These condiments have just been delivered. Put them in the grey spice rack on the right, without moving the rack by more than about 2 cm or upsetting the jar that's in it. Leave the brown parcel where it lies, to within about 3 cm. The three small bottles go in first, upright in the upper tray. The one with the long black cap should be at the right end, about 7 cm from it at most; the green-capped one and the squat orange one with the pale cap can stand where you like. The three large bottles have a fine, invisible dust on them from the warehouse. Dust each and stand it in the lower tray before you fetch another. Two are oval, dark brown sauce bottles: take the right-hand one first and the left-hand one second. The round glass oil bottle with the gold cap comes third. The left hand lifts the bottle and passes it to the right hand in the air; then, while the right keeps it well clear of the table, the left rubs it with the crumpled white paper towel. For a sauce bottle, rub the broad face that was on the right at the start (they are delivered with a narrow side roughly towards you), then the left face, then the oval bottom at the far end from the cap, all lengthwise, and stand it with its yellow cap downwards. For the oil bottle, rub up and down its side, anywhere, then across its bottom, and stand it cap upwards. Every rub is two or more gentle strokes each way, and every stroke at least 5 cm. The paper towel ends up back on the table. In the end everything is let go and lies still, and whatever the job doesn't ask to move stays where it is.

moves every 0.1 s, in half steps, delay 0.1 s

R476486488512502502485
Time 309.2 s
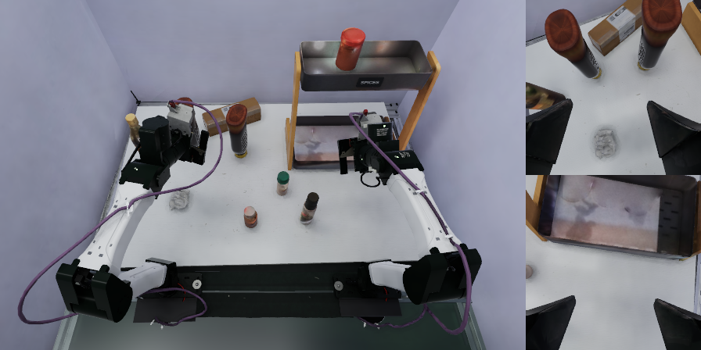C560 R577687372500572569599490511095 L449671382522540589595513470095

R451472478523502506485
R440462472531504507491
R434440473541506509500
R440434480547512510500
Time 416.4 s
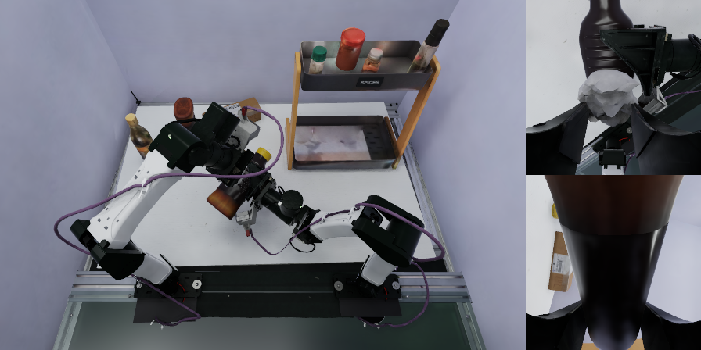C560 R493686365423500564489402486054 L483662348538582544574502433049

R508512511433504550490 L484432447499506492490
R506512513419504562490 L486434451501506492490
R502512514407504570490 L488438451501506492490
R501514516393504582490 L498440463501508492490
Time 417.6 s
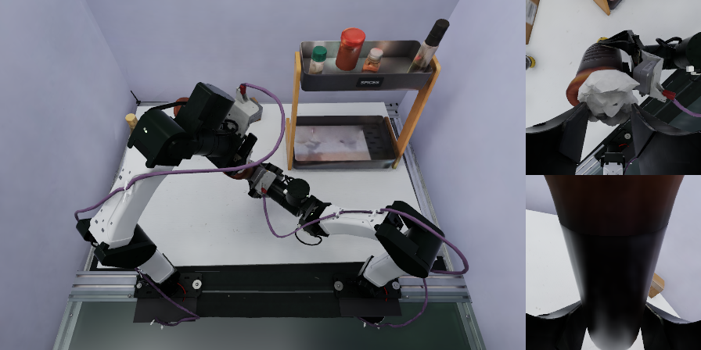C560 R494687366424500565556450566054 L489645348547574548570503428049

R498498512 L507534497492508501490
R500498510 L501536492492506501490
R501498508 L500516490496506497490
R495486505 L500510488496506497490
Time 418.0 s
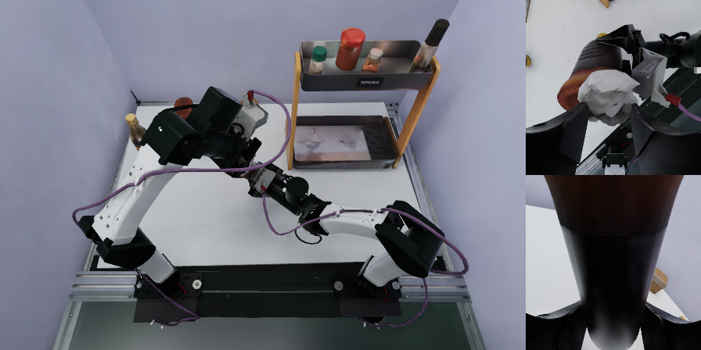C560 R495689366425505566555450567054 L489651348545576546569503428049

R495484503 L498510488494506497490
R495486503 L498516486492506499490
R496486501 L496524485490506500490
R498486502 L497528483489506502490
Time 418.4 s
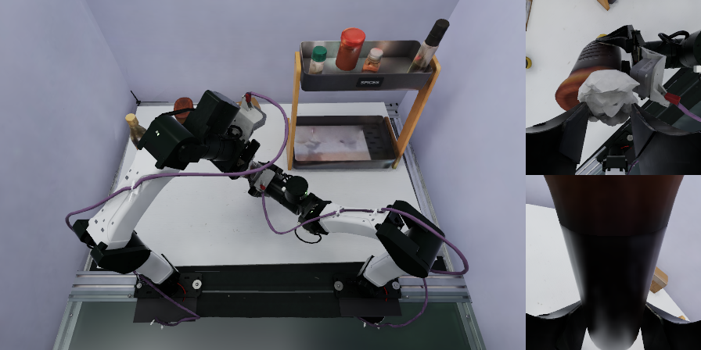C560 R495689367425505566555450567054 L489651348547574548569503428049

R496486501503500505490 L497526483487506504490
R496484501503500505490 L498524486487506504490
R496484501503500507490 L498524486487506506490
R496484501503500507490 L498524486487506506490
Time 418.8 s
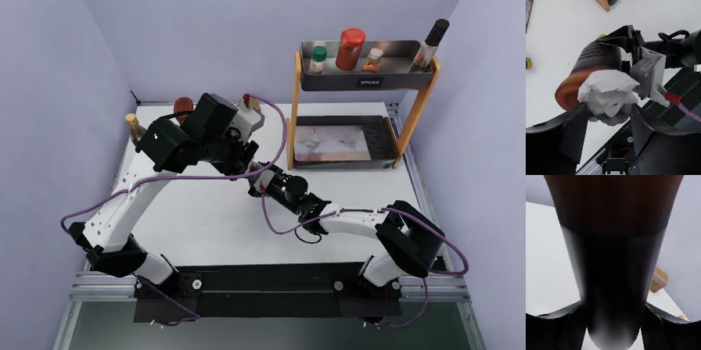C560 R495689367425506566555450567054 L489652348547574548569503427049

R497484504503500507490 L498524486487506506490
R497484504503500507490 L498524486487506506490
R497484504505500507490 L498522486487506506490
R496482501505500507490 L498522486487504506490
R496482501505500507490 L498520486487504504490
R496482501505500507490 L500518488489502504490
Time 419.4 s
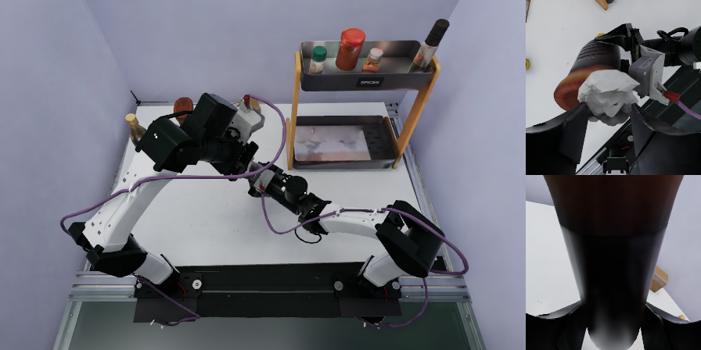C560 R495690367425506566555450567054 L489652347548575546567502426049

R497482504505500507490 L499516492491502505490
R497478504505500507490 L501512494493500503490
R498476502505500509490 L502506498
R496472501507500509490
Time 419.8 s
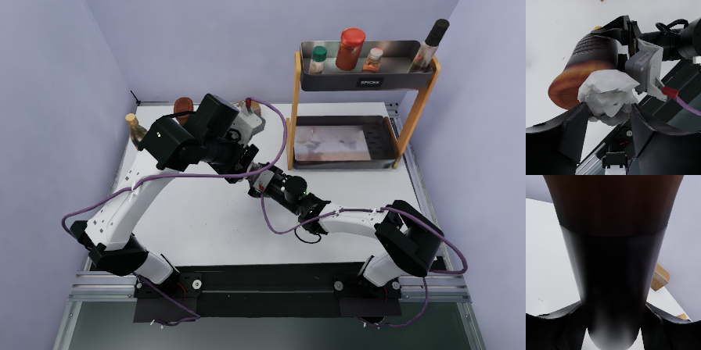C560 R495691367425508566554450567054 L488654346547577543567501426049

R496472501507500509490
R496472501507500509490 L488496510500494500490
R497472504507500509490 L476490520500488500490
R497472504507500509490 L458490536500480500490
R498470502509500510490 L441490549502472500490
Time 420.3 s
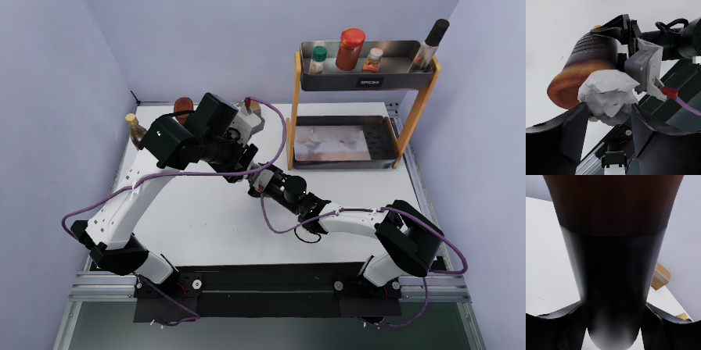C560 R495691367425509566554450568054 L488655347547578541567498426049

R496470501511500510490 L428488557506466501490
R496470499511498510490 L421486562510464504490
R494472497511498510490 L430484557512468504490
R496474497509498508490 L439482553513470504490
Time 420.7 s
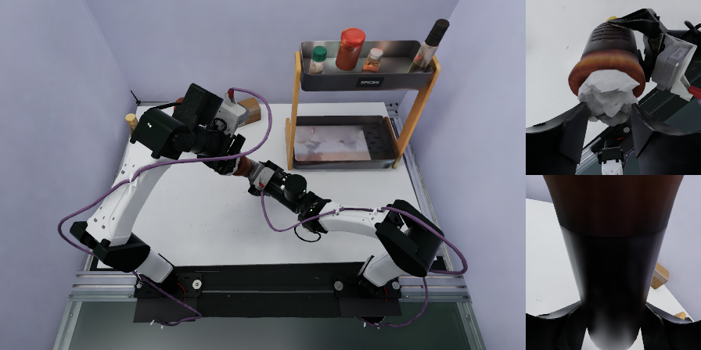C560 R495690368426508567555451567054 L478656353541580543577495437049

R496476497509498508490 L457480541516478503490
R496476497509498508490 L468478533516484503490
R496478497509498508490 L493476519518494503490
R496478497509498508490 L511476508518502501490
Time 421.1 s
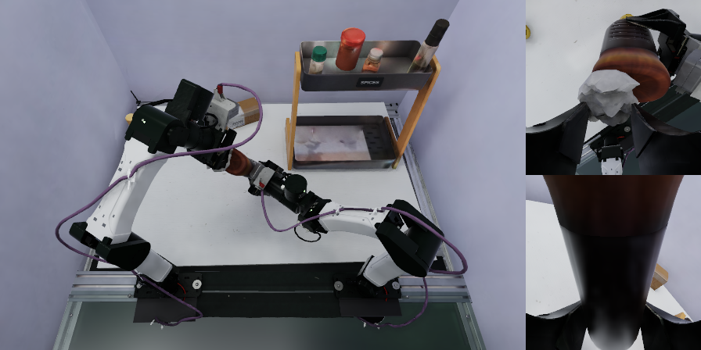C560 R495690368426507567556451567054 L475656355539581545580495440049

R496480497509498508490 L532476491518510501490
R496480497507498507490 L550476478518518501490
R496478497509498508490 L567476462516526499490
R496476497509498508490 L577478452513532494490
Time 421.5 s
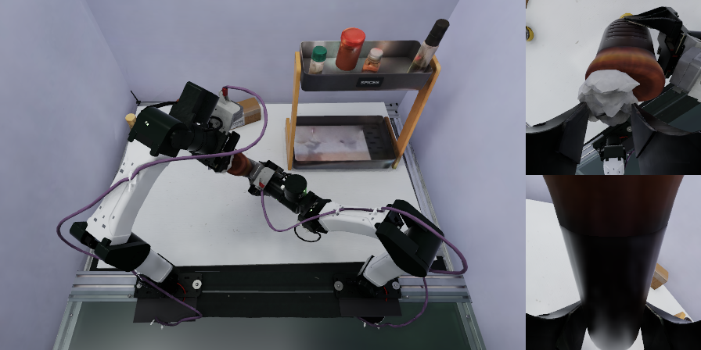C560 R495690368426508567555451567054 L479656352538581545576500436049

R496474497509498510490 L568478457511528494490
R494472497509498510490 L559478463510524491490
R494472499509498510490 L542478477510516491490
R494470499509498510490 L533478487510512491490
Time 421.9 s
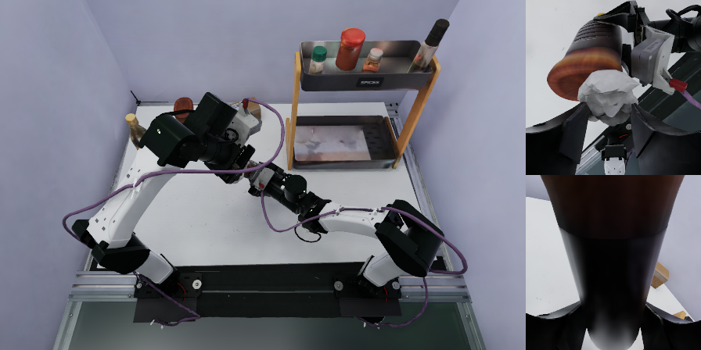C560 R495691368426509567555450567054 L486656346543581540568500427049

R496470499508498511490 L511478510510500491490
R496470499508498511490 L493478527510492491490
R496470499508500511490 L474478546510482491490
R496470501508500511490 L458478560511474492490
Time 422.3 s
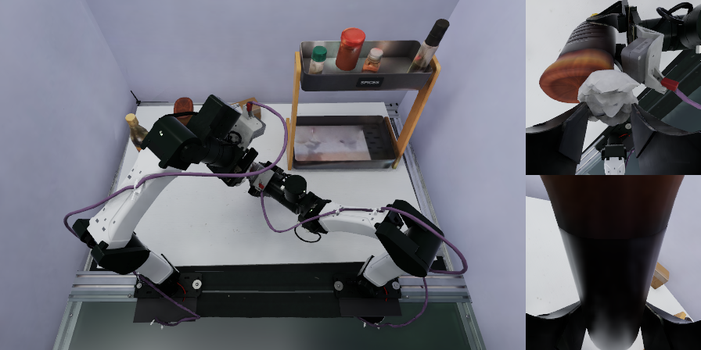C560 R495691367426509567554450567054 L487656344544581538567499426049

R496470501508500511490 L439478575513466494490
R496470501508500511490 L426478581516460499490
R498470502508500511490 L431478574516464501490
R499472504508500511490 L441478563518470501490
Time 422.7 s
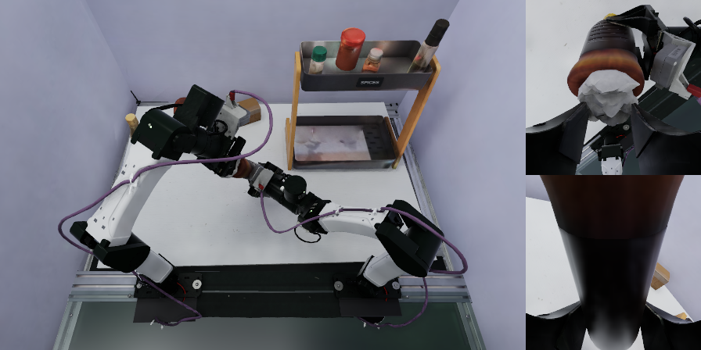C560 R495691367425508566554450567054 L478656352541581543577495436049

R499472504509500510490 L457478550518478501490
R499472504509500510490 L467476539518482501490
R501472506507502509490 L492476523518494501490
R501474506507502509490 L513476508518502501490
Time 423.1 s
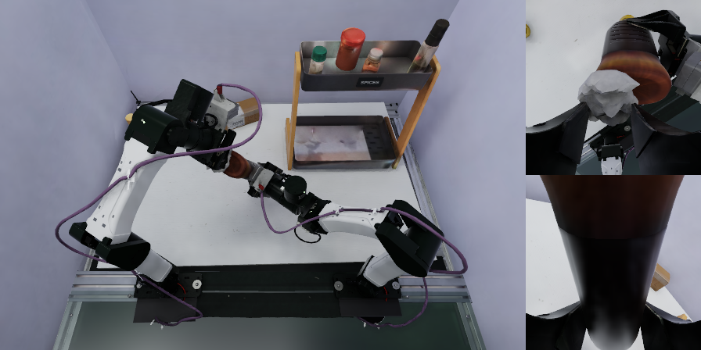C560 R494690367425508566554450568054 L475656355538581544580495441049

R501474506507502509490 L536476494518512501490
R501474506507502509490 L552476480518518501490
R501472506507502509490 L566476466516526499490
R499470508509502510490 L572476459515528496490
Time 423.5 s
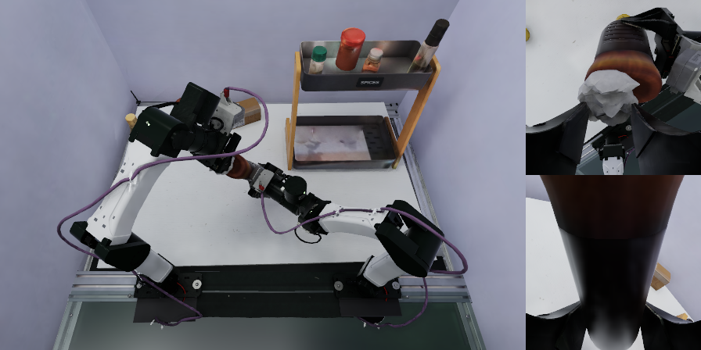C560 R495691367425508566554450568054 L480656351539581543576498434049

R497468508508502511490 L563476464513524494490
R495466505508500511490 L554476468513522492490
R495466505508500511490 L542476481511516492490
R493466503509500510490 L532476489512510490490
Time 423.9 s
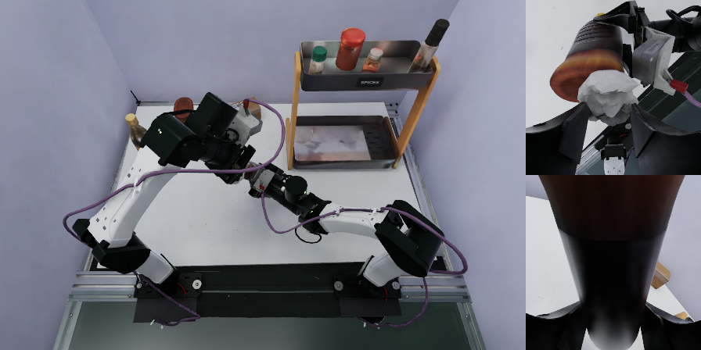C560 R495692367425508566554450568054 L486656345543581539567500426049

R493466503509500510490 L510476512512500490490
R493466505509500510490 L491476529511490492490
R493468503509500510490 L472476548511480492490
R493468505508500511490 L455474562513474492490
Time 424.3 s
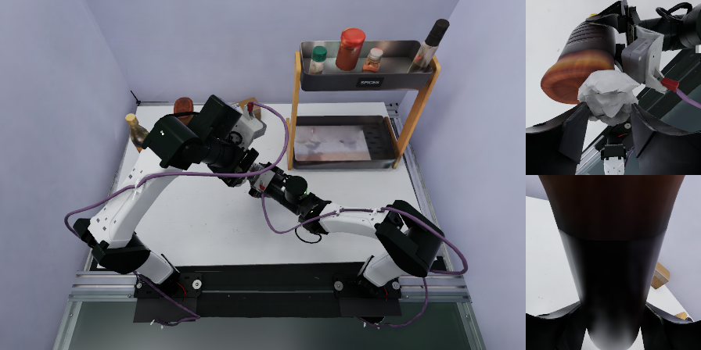C560 R495691367425508566554450567054 L487656344545581537566497425049

R493468503509500510490 L437476577515464494490
R493466503508500511490 L424476583517460497490
R493468503509500510490 L431476572518464499490
R493472503507500509490 L441476561518470499490
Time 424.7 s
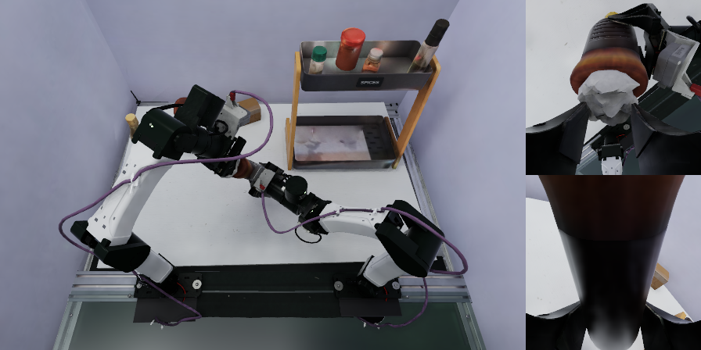C560 R495691367426507566555450567054 L478656352540581543577495437049

R495474503507500509490 L460476546518478501490
R496476501507500509490 L469476539518484501490
R496476501507500507490 L494476523518494501490
R496478501507500507490 L512476512518502501490
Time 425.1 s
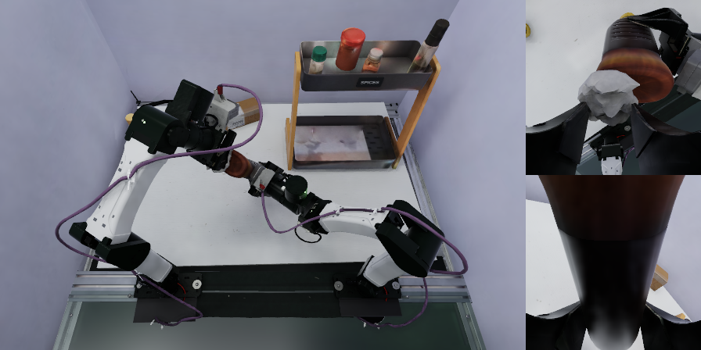C560 R495690367425507566555450567054 L475656355538581544580495441049

R498478502505500507490 L533476495518510499490
R498478502505500507490 L549476484518518499490
R498478502507500507490 L564476468517524497490
R496476501507500509490 L569474463515528494490
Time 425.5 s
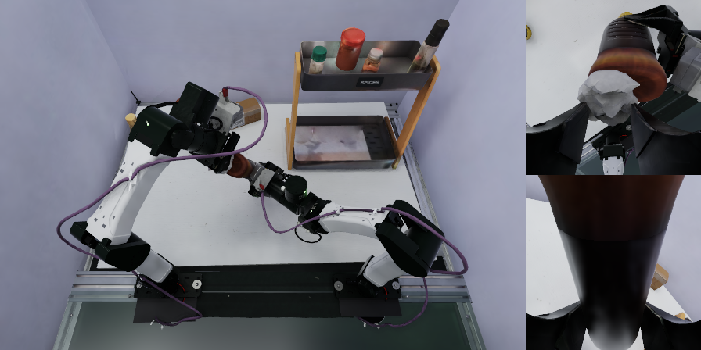C560 R495691367426508567555450567054 L479657352538581544577499436049

R496472501507500509490 L555474475515520492490
R496472501509498510490 L546476479513518492490
R496472501509498510490 L544476481511516492490
R496472501507498509490 L536476488511512492490
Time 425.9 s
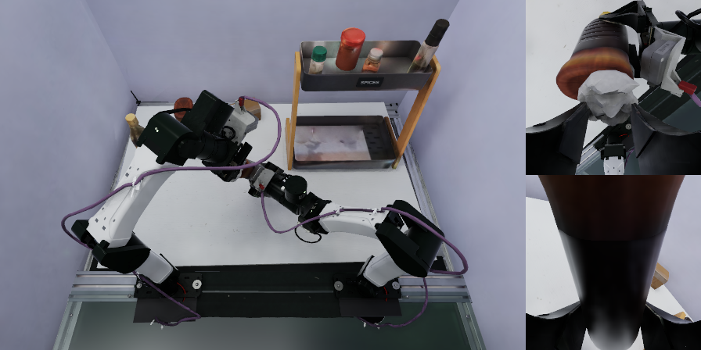C560 R495691367426508567555450567054 L484656347542581541570500429049

R496472501507498509490 L521452483511510492490
R496472501509498510490 L505428481512506490490
R495472503509500510490 L500430486512504490490
R497484506505502507490 L497442491514502490490
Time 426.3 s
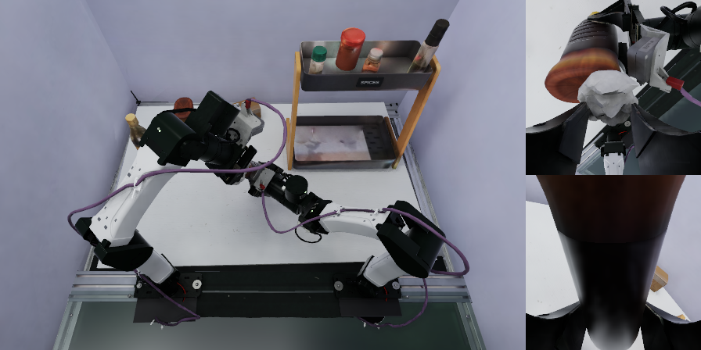C560 R494687367425503566556450566054 L486652344544581538567498426049

R501504504 L494462497513500492490
R505514505 L496468501513500494490
R505514505 L498468502513500494490
R505514505 L497468504513500494490
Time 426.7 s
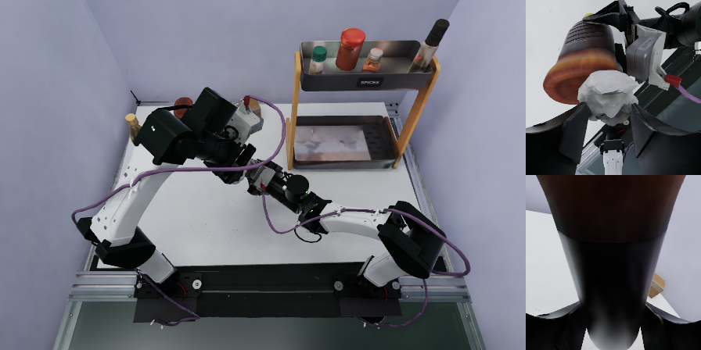C560 R494685367424501565556449566054 L486651343545581537566498425049

R505514505 L499470504513498494490
R505518505 L501476508513498494490
R505524505495502495490 L499482508511498496490
R506526503495502495490 L498484510509498495490
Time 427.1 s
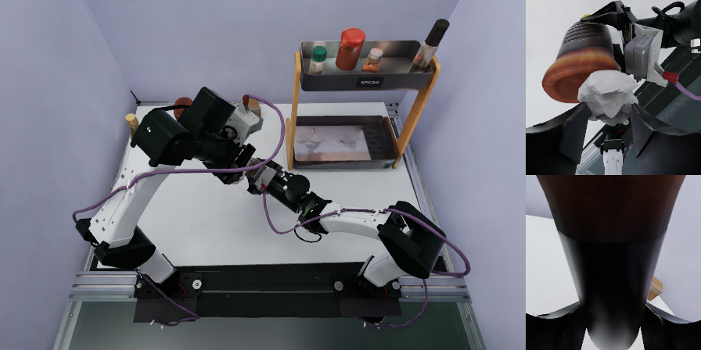C560 R494684367424499565557450565054 L486649342546580538566498425049

R504524503495502495490 L499484508509498495490
R504524503495502495490 L501486508507498495490
R504524503495502495490 L499486506507498495490
R506524503495502495490 L500490502505500497490
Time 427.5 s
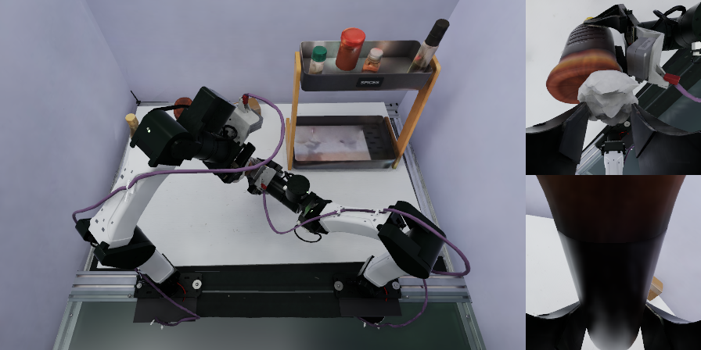C560 R494684367424499565557450565054 L486649343546579540566500425049

R504520501 L498492500
R504514501
R504512499
R504512499 L500504500
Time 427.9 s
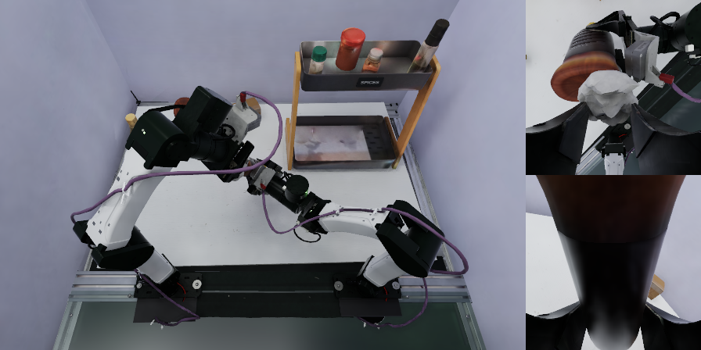C560 R493685367424500565556450566054 L486647343547577542566500425049

R504512499 L500504500
R504510499 L500504500
R504506501 L500504500
R502504500 L500504500
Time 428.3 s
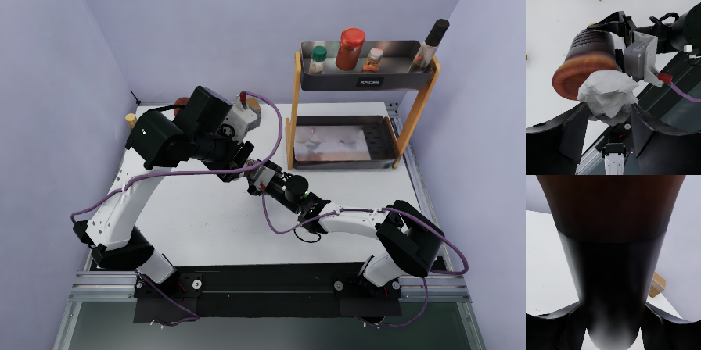C560 R494687367425502566556450566054 L486647343547577542566500425049

L500504500
L500504500
L500504500
R525512508501506504490 L492516501495496503490
R548528516499512506490 L481526503493492505490
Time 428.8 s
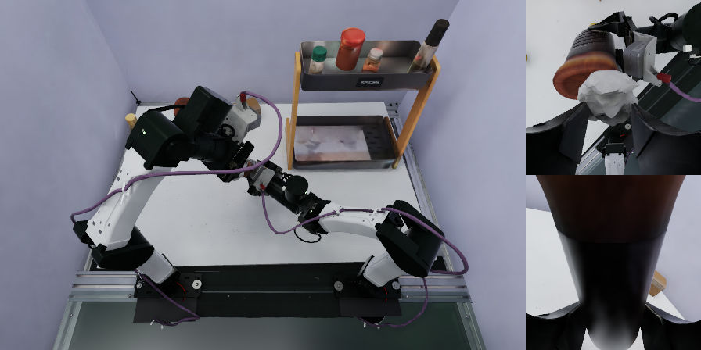C560 R494688367425503566556450566054 L486647343547577542566500425049

R567538523501516508490 L475536504489488506490
R580522529502520512490 L468552507487486508490
R582498530505522517490 L465560513487482508490
R579480527509522522490 L465564515487482508490
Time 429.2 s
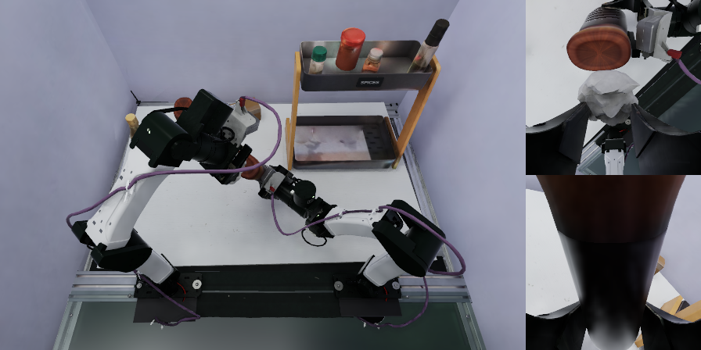C560 R507699370432508572561452563054 L482654343541583539569500428049

R581466524510522524490 L468572519487482506490
R586454522512522526490 L470576523487480506490
R590444521514522529490 L468584523487480506490
R560436516514516525490 L481556517491486503490
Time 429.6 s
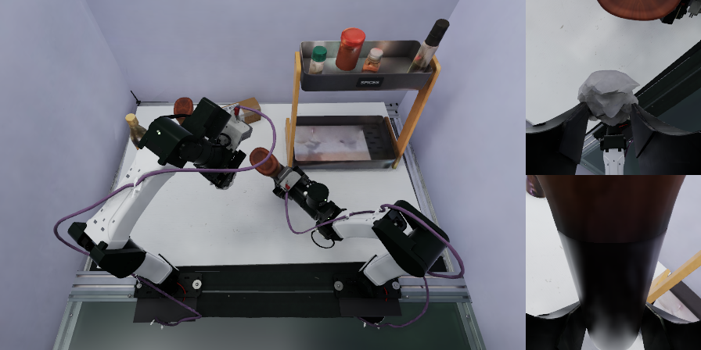C560 R521702373441507581571456556054 L476666346532588535575499434049

R557438511514514525490 L481558517493486503490
R559444510513514522490 L481560517491486503490
R576454508511518522490 L472582520487482506490
R565460509509514518490 L475568516489484504490
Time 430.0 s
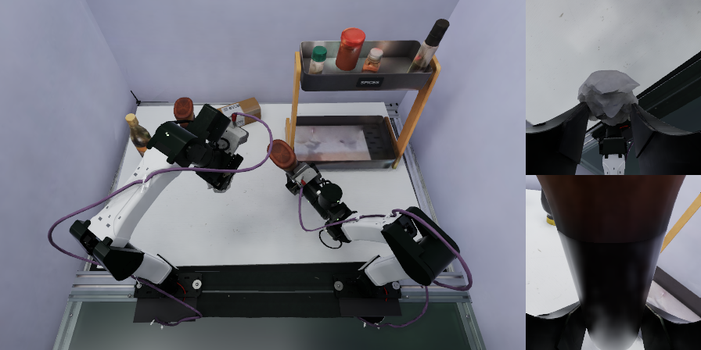C560 R530699375448502585578461548054 L474674348528590533578499437049

R563458508511514520490 L477570516489484504490
R564458506511514520490 L477574516489484504490
R576458506511518520490 L473590518487482508490
R562458506511514518490 L475574514489484506490
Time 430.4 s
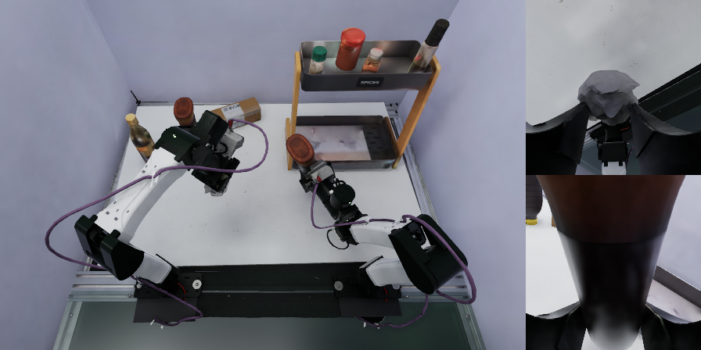C560 R544698377460499592587467538054 L469686351522593529582498443049

R560458506511512518490 L477578514489484506490
R560462506509512518490 L477584518487484508490
R572466504507514517490 L471602517482482509490
R558468504508512513490 L474588512484484510490
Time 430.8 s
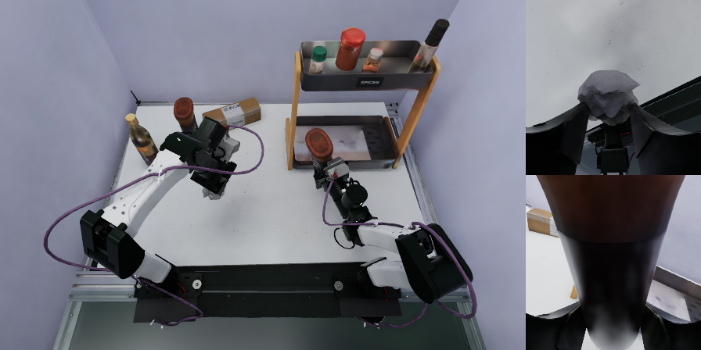C560 R555696379471495595592473527054 L466696353518595525585498448049

R559470502508512513490 L474588512486484510490
R557480501504510513490 L476586512487484508490
R571484502502514514490 L469600513484482510490
R557484501502510511490 L473586506485484508490
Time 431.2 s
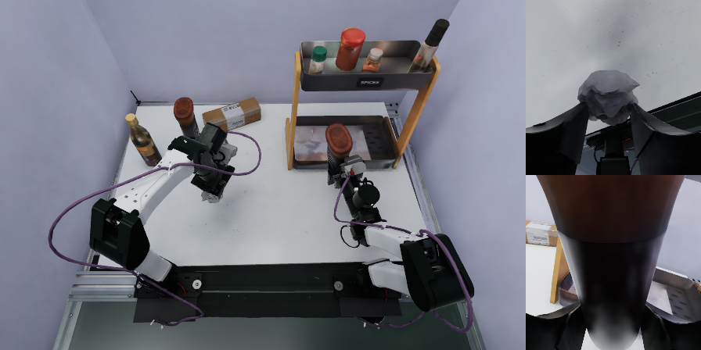C560 R567693380481492598596479517054 L463708356513597521588499452049

R559484502502512512490 L475584502487486508490
R557486501502510512490 L477580502491488507490
R569488501500512514490 L475590504489488508490
R583486502500518514490 L476592498489488508490
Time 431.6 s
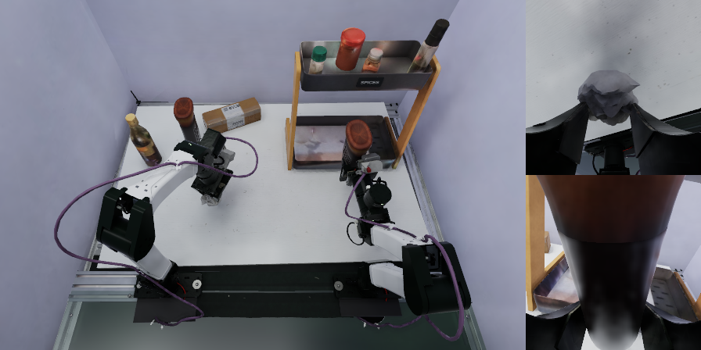C560 R579691380493490599599486506054 L461718357510598518590499456049

R581484501500518514490 L483582495491490507490
R568480503502514514490 L489566492495492503490
R543478507502506511490 L491548492496494501490
R535472510505504509490 L491540490496494501490
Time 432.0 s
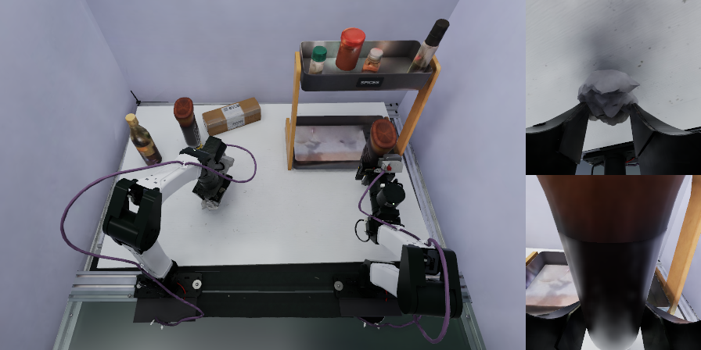C560 R593693379508493599599494491054 L460727358508598517590500457049

R526466512507502505490 L490534486493494503490
R528460515508502503490 L489532482491494503490
R528458517508502503490 L487532480489494504490
R523458518508500501490 L485530479489494504490
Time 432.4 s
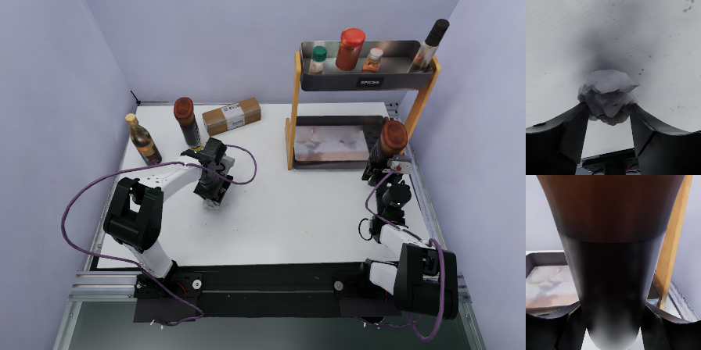C560 R599693379514495599599498486054 L460728359509598519590500457049

R517460517508498501490 L486530477489494504490
R514464516508498499490 L486528477489494504490
R512466516506498499490 L486528477489494504490
R514466516506498499490 L486528477489494504490
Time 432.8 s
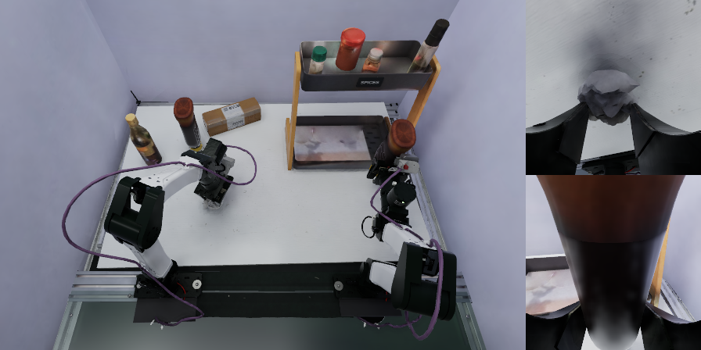C560 R602692379516494598599500484054 L460729360509598519590500457049

R513464518506498499490 L486528475489494504490
R509466518507498497490 L484526475489494504490
R501468516507496497490 L484526475487494504490
R497470516505494497490 L486524475489494504490
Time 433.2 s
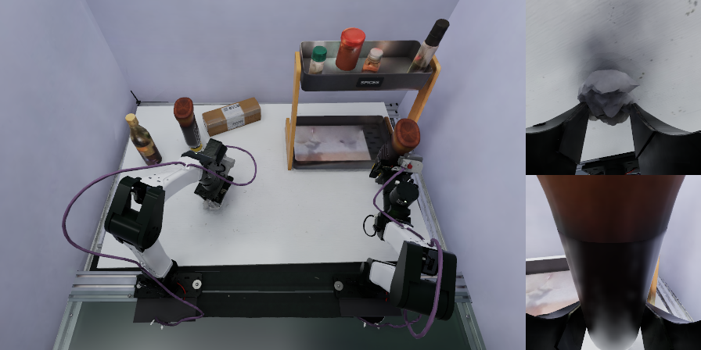C560 R604692379518494598598502482054 L460730359509598519590500457049

R497470516507494495490 L486524477489494504490
R497470516507496495490 L487520478489494504490
R500470514507496495490 L490512486493496503490
R498476510505498497490 L495504493
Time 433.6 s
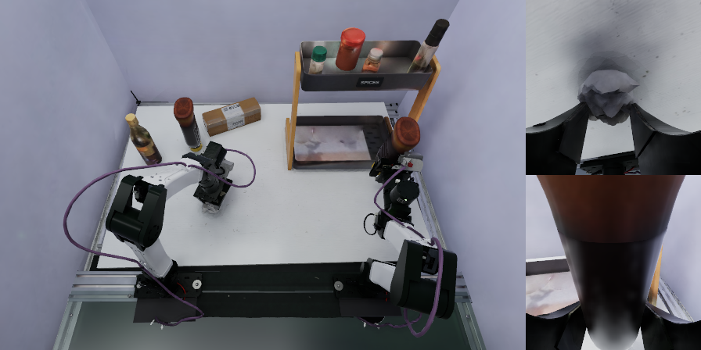C560 R604690380517493598599502483054 L459733357507599516591500459049

R499484504 L497500493
R500494500 L499498496
L499498496
R500504498 L498498498
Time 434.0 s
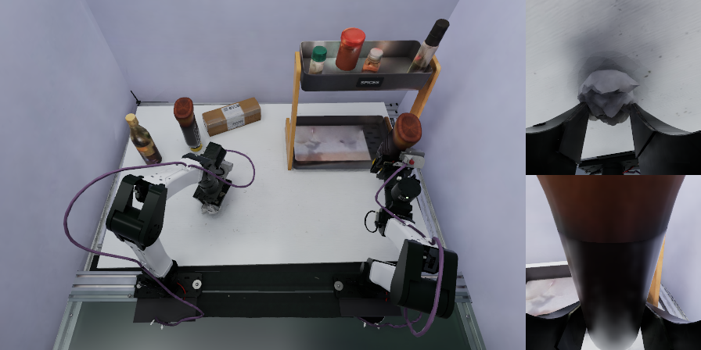C560 R604688381516491598599501484054 L459733357507599515592500460049

hold
hold
hold
hold
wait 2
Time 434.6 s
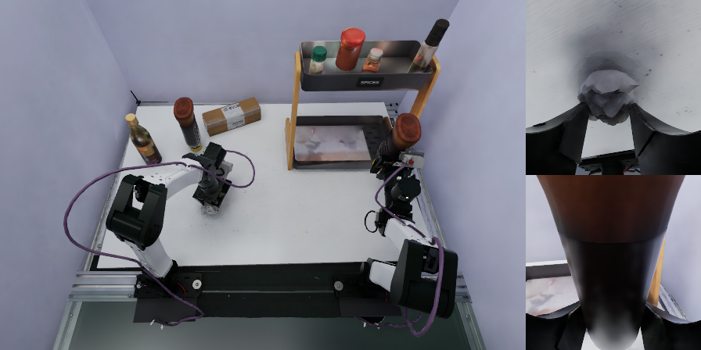C560 R604688381516492598599501484054 L458733356506599515592500460049

hold
R508486524508500499490 L500498502500500500540
R514472551516500501490 L500498502500500500540
R518466564520500501490 L502498502500500500540
